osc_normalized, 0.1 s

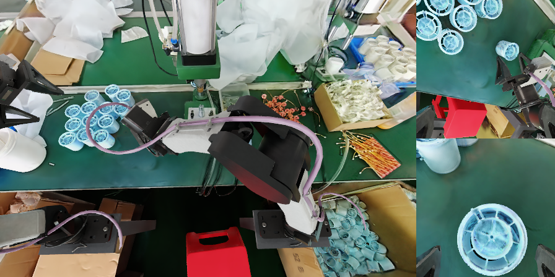R 322 126 56, 59 36 -72, 53 -85 1, 77. L 266 308 270, 24 -36 -90, 48 -77 43, 90. Camera 21 -61 604, 42 -2 -91, -2 -100 1

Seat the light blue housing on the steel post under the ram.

[0.007, 0.005, -0.012, 0.000, 0.000, 0.000, -0.68, 0.000, 0.000, 0.000, 0.000, 0.000, 0.000, -1.00]
